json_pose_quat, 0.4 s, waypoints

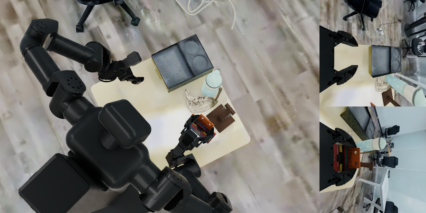R 368 -163 149, 91 1 -41, 3 -100 3, 80. L 331 241 133, 49 -18 -86, -34 -94 0, 75. Camera 9 -213 1981, 14 14 -98, 69 -72 0
{"right": {"position": [0.368, -0.163, 0.149], "rotation": [0.004, 0.838, 0.019, 0.545], "gripper": 0.080}, "left": {"position": [0.331, 0.241, 0.133], "rotation": [0.046, 0.948, -0.168, 0.265], "gripper": 0.075}}

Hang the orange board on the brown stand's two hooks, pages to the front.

{"right": {"position": [0.386, -0.179, 0.161], "rotation": [0.029, 0.806, -0.024, 0.590], "gripper": 0.067}, "left": {"rotation": [0.046, 0.948, -0.167, 0.265], "gripper": 0.076}}
